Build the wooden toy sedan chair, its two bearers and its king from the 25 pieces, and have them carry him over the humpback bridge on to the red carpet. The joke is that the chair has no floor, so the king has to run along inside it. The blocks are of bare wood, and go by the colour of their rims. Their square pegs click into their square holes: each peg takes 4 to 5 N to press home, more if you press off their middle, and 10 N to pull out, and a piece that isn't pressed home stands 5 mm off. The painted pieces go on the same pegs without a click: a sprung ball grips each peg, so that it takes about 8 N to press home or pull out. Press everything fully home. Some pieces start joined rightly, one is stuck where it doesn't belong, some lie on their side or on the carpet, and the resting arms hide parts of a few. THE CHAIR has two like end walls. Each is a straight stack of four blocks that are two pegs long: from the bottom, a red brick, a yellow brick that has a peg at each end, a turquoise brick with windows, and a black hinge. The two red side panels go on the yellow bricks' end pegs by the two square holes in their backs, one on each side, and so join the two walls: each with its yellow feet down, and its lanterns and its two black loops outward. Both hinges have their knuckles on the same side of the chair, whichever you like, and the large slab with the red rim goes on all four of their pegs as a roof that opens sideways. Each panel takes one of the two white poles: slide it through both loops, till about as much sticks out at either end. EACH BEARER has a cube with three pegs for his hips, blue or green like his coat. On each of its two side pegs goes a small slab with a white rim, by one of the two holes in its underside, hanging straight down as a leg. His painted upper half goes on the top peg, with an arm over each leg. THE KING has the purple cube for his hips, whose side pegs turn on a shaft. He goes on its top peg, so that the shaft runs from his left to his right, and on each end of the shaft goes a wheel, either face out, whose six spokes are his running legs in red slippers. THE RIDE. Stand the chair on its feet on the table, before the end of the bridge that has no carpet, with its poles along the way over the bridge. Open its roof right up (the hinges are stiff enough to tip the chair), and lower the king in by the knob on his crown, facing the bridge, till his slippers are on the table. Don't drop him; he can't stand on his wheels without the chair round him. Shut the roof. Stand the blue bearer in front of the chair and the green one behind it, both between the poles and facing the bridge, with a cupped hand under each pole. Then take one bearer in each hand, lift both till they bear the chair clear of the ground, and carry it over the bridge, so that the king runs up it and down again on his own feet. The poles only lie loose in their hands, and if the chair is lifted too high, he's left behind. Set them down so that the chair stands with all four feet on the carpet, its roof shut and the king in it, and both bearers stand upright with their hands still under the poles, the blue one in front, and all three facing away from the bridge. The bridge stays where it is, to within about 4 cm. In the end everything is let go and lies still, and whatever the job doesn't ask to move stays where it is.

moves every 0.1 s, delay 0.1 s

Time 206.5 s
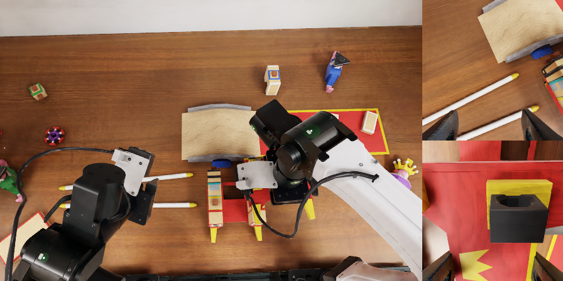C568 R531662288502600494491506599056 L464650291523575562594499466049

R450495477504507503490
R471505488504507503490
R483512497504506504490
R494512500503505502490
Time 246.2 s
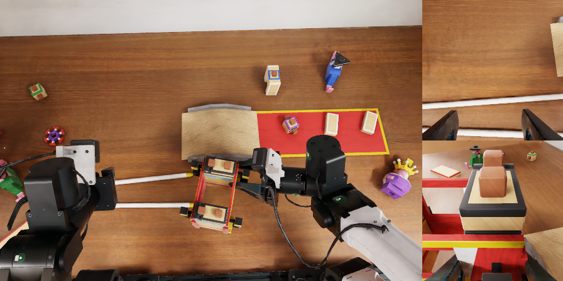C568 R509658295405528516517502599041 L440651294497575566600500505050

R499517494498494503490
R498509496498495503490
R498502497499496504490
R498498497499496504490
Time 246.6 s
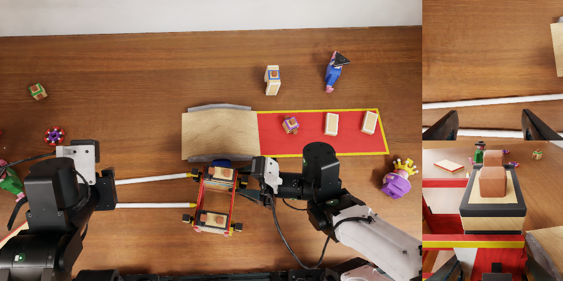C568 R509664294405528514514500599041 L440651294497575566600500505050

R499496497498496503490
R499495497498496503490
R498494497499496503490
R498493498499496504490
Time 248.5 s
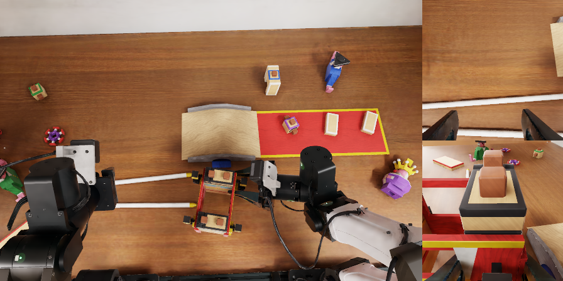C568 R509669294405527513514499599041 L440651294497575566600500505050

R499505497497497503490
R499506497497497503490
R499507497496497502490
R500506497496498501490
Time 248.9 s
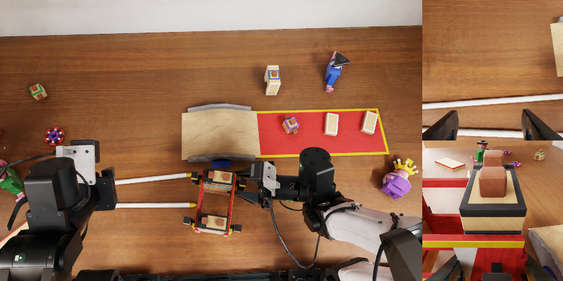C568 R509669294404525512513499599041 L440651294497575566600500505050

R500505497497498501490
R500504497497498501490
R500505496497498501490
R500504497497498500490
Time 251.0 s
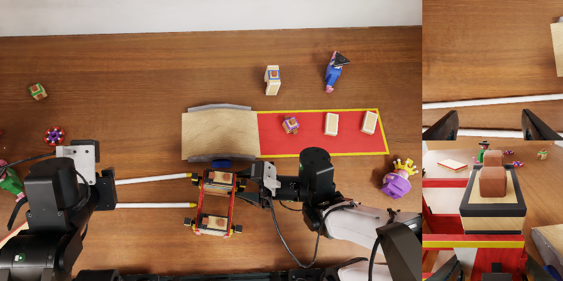C568 R509670293404524511511501599041 L440651294497575566600500505050

R499503500
R500503500
R500503500
R500503500
R500503500
R500503500
R500503500
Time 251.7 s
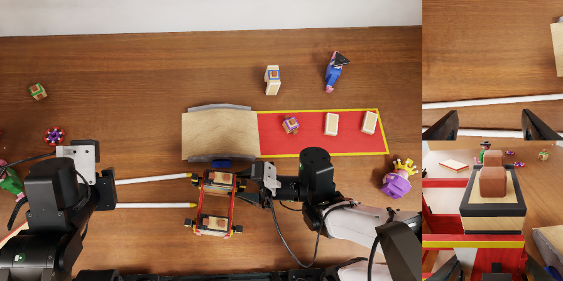C568 R509670293403524510511501599041 L440651294497575566600500505050

R500502500
R500503500
R500502500
R500502500499501500520
R500502501499501500520
R500503500499501499517
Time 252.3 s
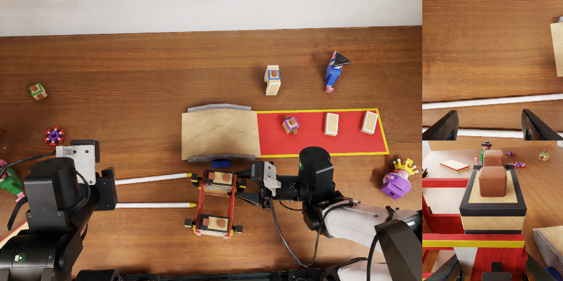C568 R509670293403523509510501599050 L440651294497575566600500505050

hold
hold
hold
R501501501
R501501502
R501501502
R501500502
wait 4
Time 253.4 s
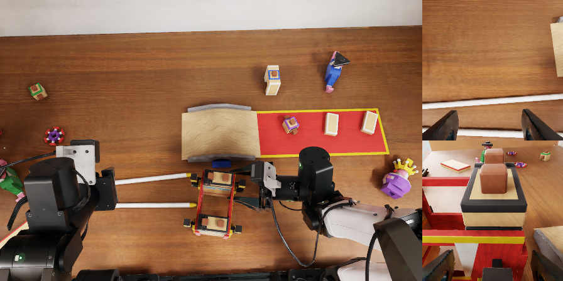C568 R509670293403523509510502600059 L440651294497575566600500505050

R500500502
R500500502
R500500502
R501501502
R501501502
hold
R508499501 L491503501497492497535
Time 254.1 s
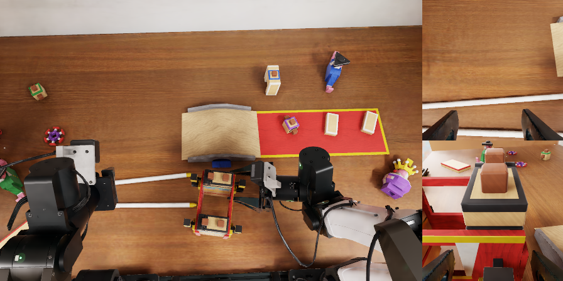C568 R509670293403523509510502600059 L440651294497575566600500505050

R515498501 L481506502494485493535
R522492501 L469508502492474489517
R525486502504499501500 L464508503491467486500
R519466505509497503500 L461504503494462484500
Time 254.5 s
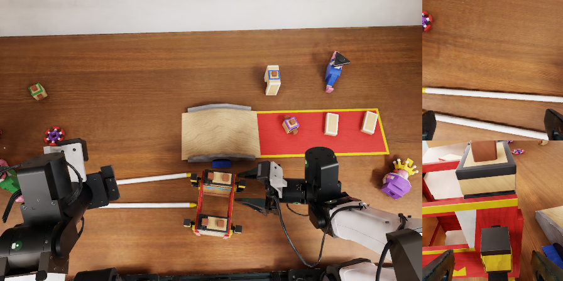C568 R515674291405529510514513598059 L433655293490581558597495523084

R512448510514496504500 L458504501495460484500
R506441515511502498500 L458504497495459484500
R503444516505508492500 L458505496495459484500
R506458517498517484500 L459506493496458485500
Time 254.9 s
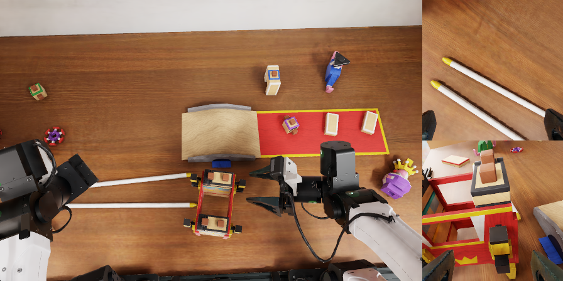C568 R520664291406533511517515597059 L419660291483589542577486563084

R509472518492525479500 L459507491497458486500
R517481517490532477500 L460508488497457487500
R524484518490538477500 L460509486497457487500
R533482518493542479500 L461511483497457487500
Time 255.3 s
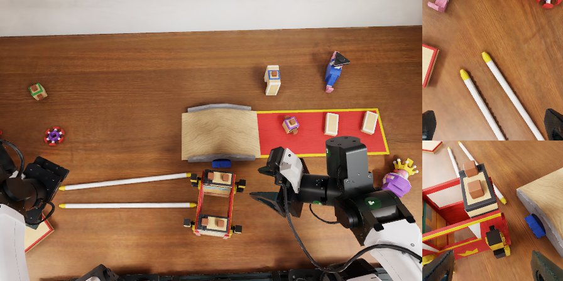C568 R523658291421557524540519590059 L406666285481595526538483591084

R538479517496544481500 L462512480497457488500
R539476516501543485500 L464513478497456488500
R538474515504540488500 L465514476497456489500
R533474514506533492500 L467515474496457490500
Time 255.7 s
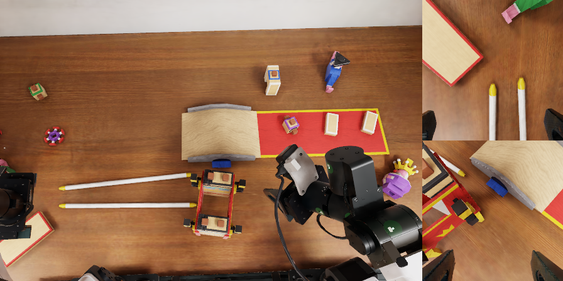C568 R534657291450576542574511567059 L394672276487598512491486599084

R527474513507527496500 L469516473496458490500
R517475511507519499500 L474516475497463491500
R510477509507513501500 L478515478497467493500
R503479509506508502500 L484513484498475495500
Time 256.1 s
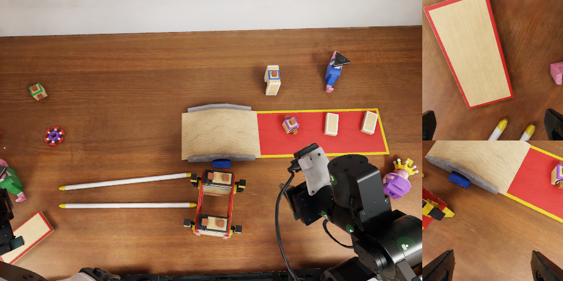C568 R543655292469579553588502548059 L386679266495600503450495586084

R500480508506505503500 L486512489498480497500
R497480507506503504500 L490509495499488499500
R496481506505502504500 L491507499500493500500
R495481506505501505500 L492503501500496501500
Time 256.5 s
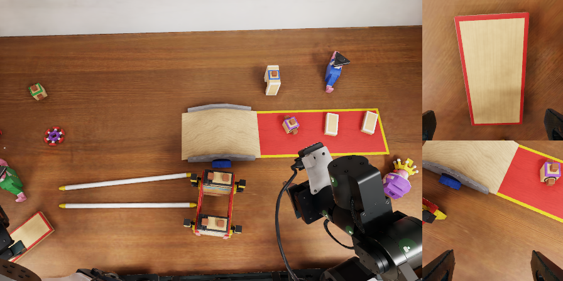C568 R545654292473579555590500543059 L384683262501600500435501576084

R495481506505501505500 L494502500
R494481506505501505500 L495501501
R494481506505501505500 L495501501
R494481506505501505500 L495501501
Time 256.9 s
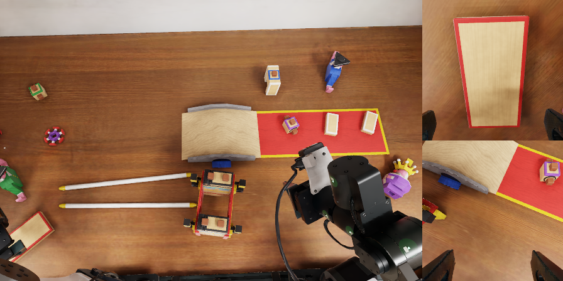C568 R545654292473579555590501543059 L384684262501600500433501574084

R494481506506500504500 L495501501
R494481506506500504500 L495501501
R495481506506500504500 L495501501
R495481506505501505500 L495500501
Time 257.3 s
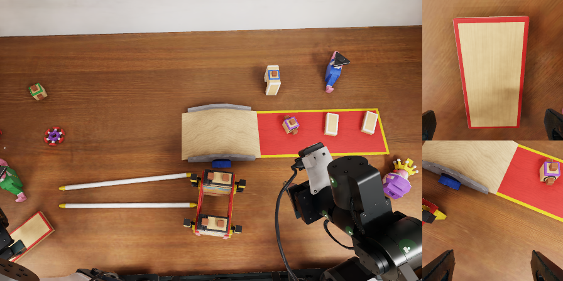C568 R545654292473579555590501543059 L384684262501600500433501574084

R495481506505501505500 L495499501
R495481506505501505500 L496498501
R494481506505500504500 L496498501
R494481507505500504500 L496498501
R493474509507501506500 L496498501
R491467511509501508500 L496498501
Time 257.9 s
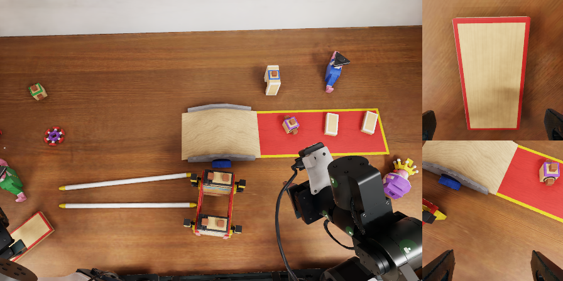C568 R545654292473579556590501543059 L384685262501600500433501574084

R491469511508501507500 L496498501
R492473509507501506500 L497498501
R495485505504500504500 L498498501
R497495502502500502500
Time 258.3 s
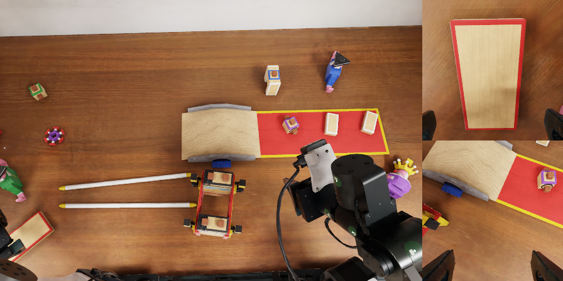C568 R544651293472577558591501542059 L383684262500600500432500574084

R497495502
R497495502502500502500
R497495502502500502500
R497495503502500503500
R497495502502500503500
R496495502502500503500
R496495502502500502500
R497495502502500502500
R497495502502500503500
R496495502502500503500
R496495502502500503500
R496495502502500503500
R496495502502500503500
R496495502502500503500
R496496502
R497496502
R498498501
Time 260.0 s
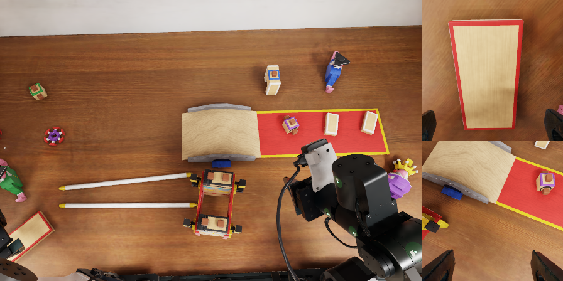C568 R544650294472576559591501542059 L383684262500600500432500574084

R498498501
R498498501
R498498501
R498498501
R498498501
R498498501
R499498501
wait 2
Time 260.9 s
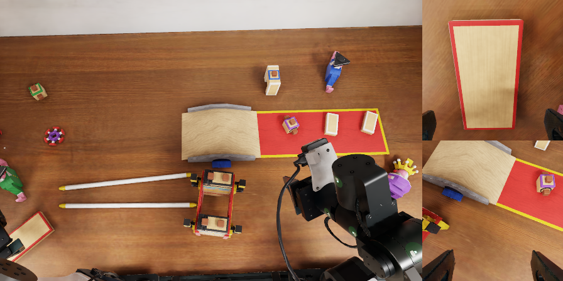C568 R544650294472575559591501542059 L383684262500600500432500574084

L500510498
L499518497
L502520496
L509523492499499497500
L511523492499499497500
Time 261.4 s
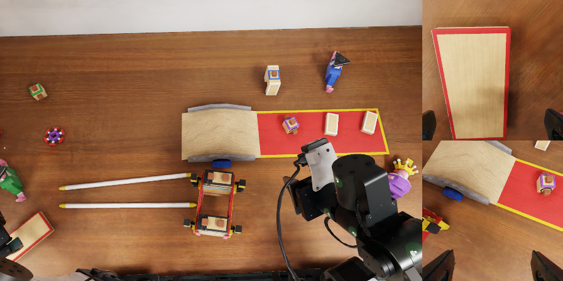C568 R544650294471575559591502542059 L380687263497600502432497573084

L510522492499500497500
L511519493498500496500
L511517493499500496500
L510517493499500496500
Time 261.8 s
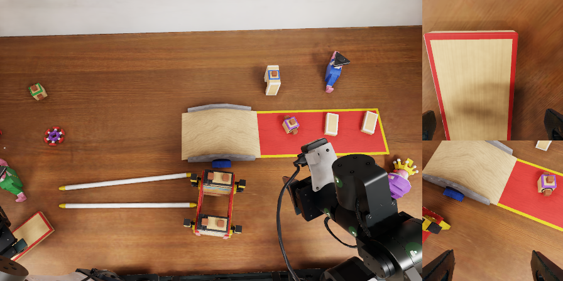C568 R544650294471575559591502542059 L380691263497600502432497573084

L511517493499500497500
L511515494499500497500
L512513494499500496500
L511513495499500496500
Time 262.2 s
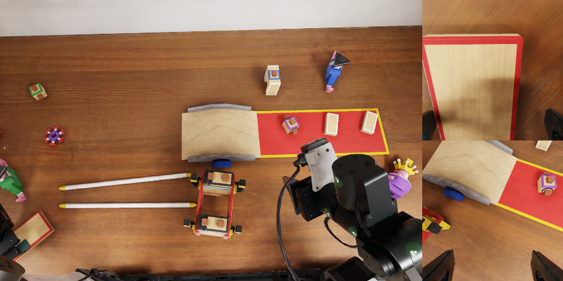C568 R544650294471575559591502542059 L380693262497600502431496573084

L510513495499501496500
L511513494499501496500
L511513495499501497500
L510513495499500497500
L511513494499500496500
L511513494499500496500
L511513495499501496500
L511513495499501496500
L511513495499500496500
L511513494499500497500
L510512494499500497500
L511513494499501496500
L511512494499501496500
L511509495499501497500
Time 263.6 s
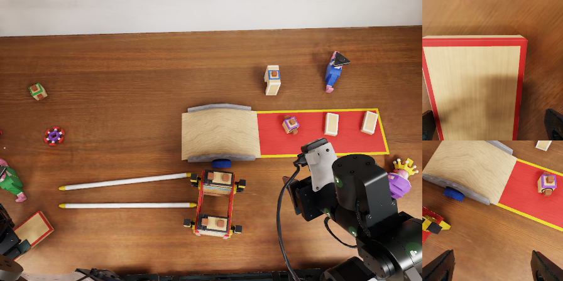C568 R543650294471575559591502542059 L380695262497600502431497573084

L511508495499500497500
L511508495499500497500
L511508495499500497500
L511508495499501497500
L511508495499501497500
L511508495499501497500
L511508495499501497500
L511508495499500497500
L508506496
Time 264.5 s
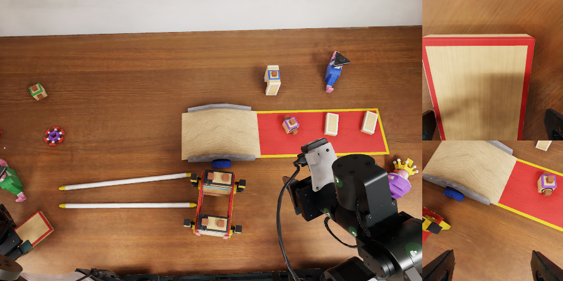C568 R543650294471575559591502542059 L381696262498600501431498573084

L504503498
L503502498
L503502498
L503502499
L503502499
L503502499
L503502498
L503502498
L503502499
L502502499
L502502499
L502502499
L502502499
L502502499
L502501499
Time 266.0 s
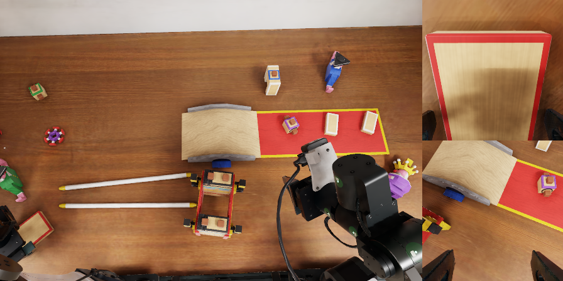C568 R543650294471575559591502542059 L383696261499600501431499573084

hold
hold
hold
L500500499500500500460
L500500499500500500460
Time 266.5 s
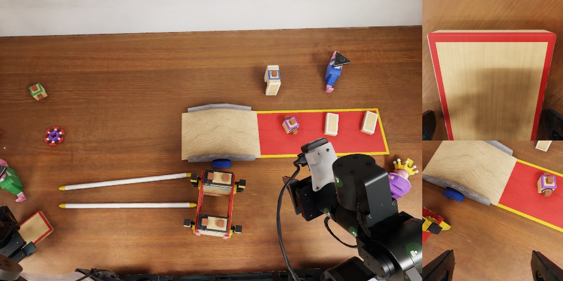C568 R543650294471575559591502542059 L383697261499600500431499573074

L500500499500500500460
L500500500500501500460
L499500500500501500460
L499500500500500500460
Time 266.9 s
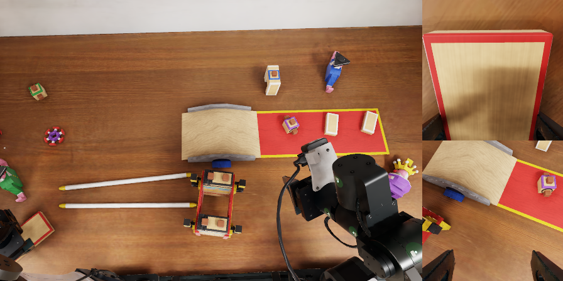C568 R543650294471575559591502542059 L383697261500600501431499573063

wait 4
L501487506500504500490
L503473512500507500490
L509461534501518502490
L509452558504528506490
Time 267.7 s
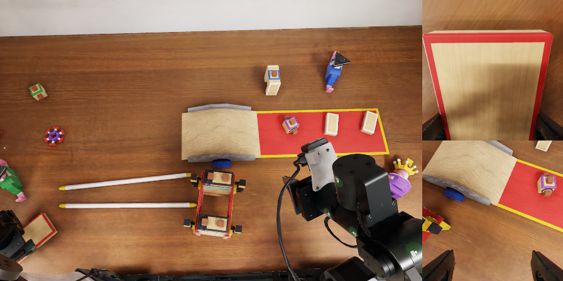C568 R543650294471575559591502542059 L386695261505600498434505575063

L515450571506534509490
L524453570506536508490
L535456564506536506490
L541456561506537506490
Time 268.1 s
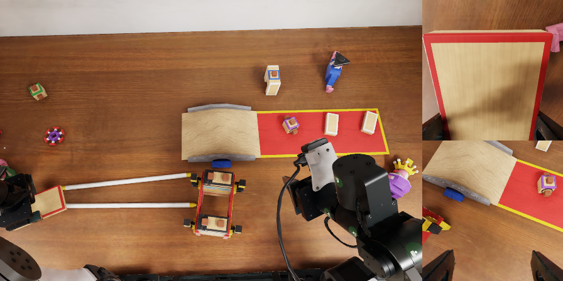C568 R543650294471575559591502542059 L394684281503600499465502594063

L547456556507537506490
L552456552507537505490
L558456544507536505490
L561457540508536505490
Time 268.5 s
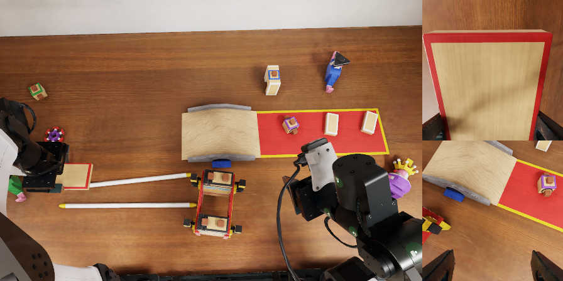C568 R543650294471575559591502542059 L412675298502600500506500600063

L565457532508536504490
L567457525508536504490
L569457517509536503490
L571457511509535502490
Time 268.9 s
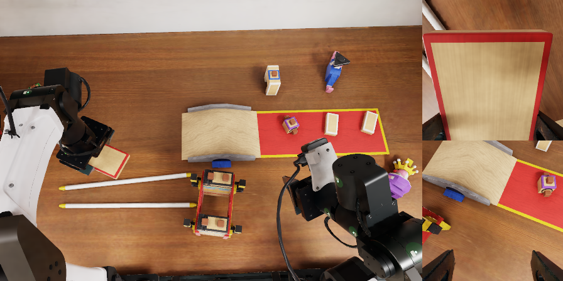C568 R543650294471575559591502542059 L435667307502600501545499589063

L571456502509535502490
L571457497509536501490
L570458488510536500490
L569458482510536499490
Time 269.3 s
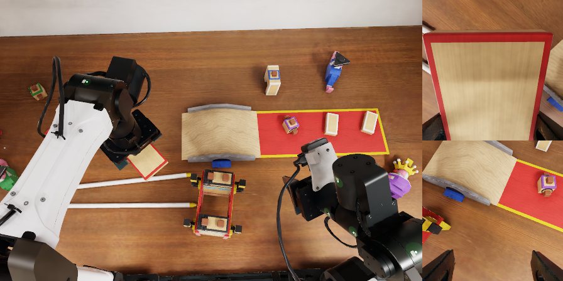C568 R543650294471575559591502542059 L460658307503600502576497565063

L566458473509536499490
L564458469509536498490
L558461463509535498490
L554463459509535497490
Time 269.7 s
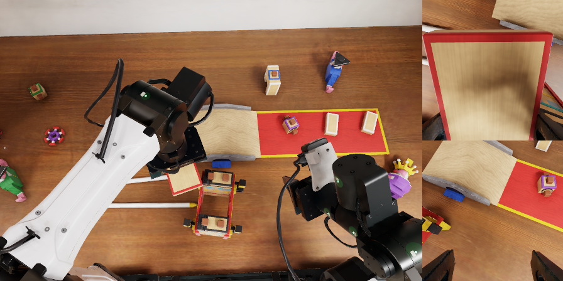C568 R543650294471575559591502542059 L483650298504600503596495529063

L543470459507531498490
L535476462505527498490
L520486475502518501490
L511493487500511503490
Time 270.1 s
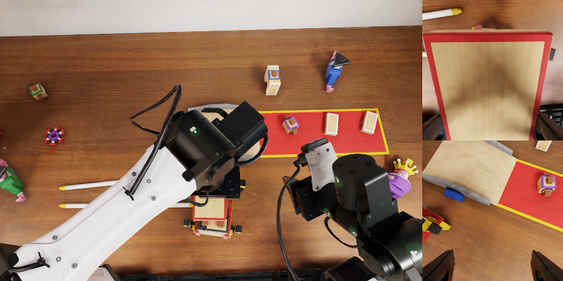C568 R543650294471575559591502542059 L498646284505600502600495496063

L505495496500506504490
L505497499500504503490
L504494500501503501490
L503491501503502499490
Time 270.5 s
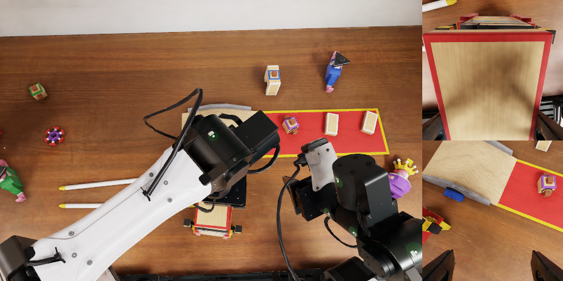C568 R543650294471575559591502542059 L499648282500600498600500491063

L503490501503502499490
L503490500503502499490
L503490500503502499490
L503490501503502499490
L503490501503502499490
L503490501503502499490
L503490500503502499490
L503490500503502499490
L503493500503502499490
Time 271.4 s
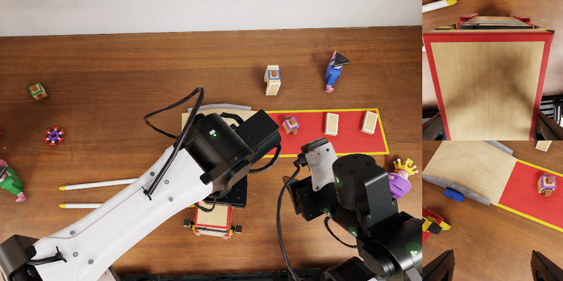C568 R543650294471575559591502542059 L500647282500600498600500491063

L502494500502502499490
L502494500
L502494500
L502494500
L502494500
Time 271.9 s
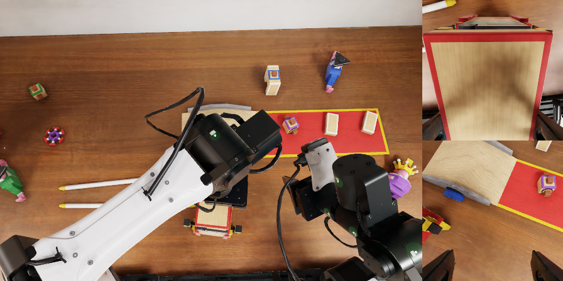C568 R543650294471575559591502542059 L500647282500600498599500490063

L501494500
L500496500
L500497500
L500497500
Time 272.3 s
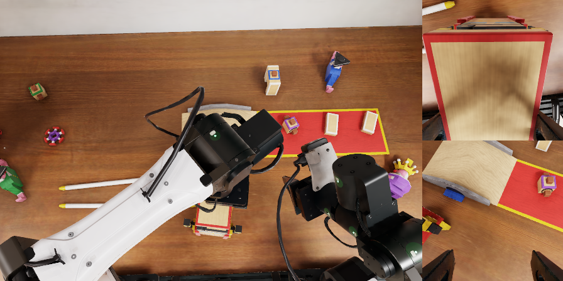C568 R543650294471575559591502542059 L500646282501600499599499489063

L500498500
L500498500
L500498500
L500498500
L500498500
L500498500
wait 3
L500502498
L500505496499500500490
L499508496
L498511497
L497511497
L497511497
